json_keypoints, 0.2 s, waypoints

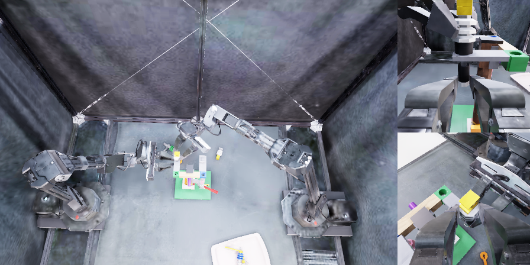R 153 78 267, -63 61 -48, 69 72 0, 23. L 149 90 202, 0 -100 -3, -100 0 4, 13. Camera -214 17 1256, 43 -1 -90, 2 -100 3
{"right": {"points": [229.4, 5.4, 324.6, 138.6, 62.8, 267.1, 168.2, 93.6, 267.0]}, "left": {"points": [149.3, 209.5, 205.6, 132.7, 89.5, 202.3, 166.0, 89.5, 201.2]}}

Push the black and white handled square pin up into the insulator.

{"right": {"points": [229.7, 6.3, 325.6, 146.5, 70.9, 267.3, 160.3, 85.3, 267.0]}, "left": {"points": [150.4, 208.7, 218.3, 140.2, 88.7, 214.6, 160.2, 88.7, 214.1]}}
